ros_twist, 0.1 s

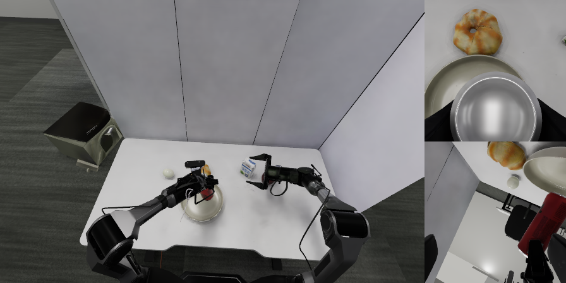R 402 -121 198, 30 87 -39, -90 13 -42, 97. L 333 86 187, 50 -11 -86, 8 -98 18, 57. Camera -61 41 955, 63 2 -78, 6 -100 3

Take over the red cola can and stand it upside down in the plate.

right_twist: {linear: {x: -0.004, y: -0.001, z: -0.004}, angular: {x: 0.05, y: 0.01, z: 0.01}}
right_gripper: {position: 0.098}
left_twist: {linear: {x: -0.023, y: 0.004, z: -0.146}, angular: {x: 0.31, y: -0.12, z: -0.10}}
left_gripper: {position: 0.052}
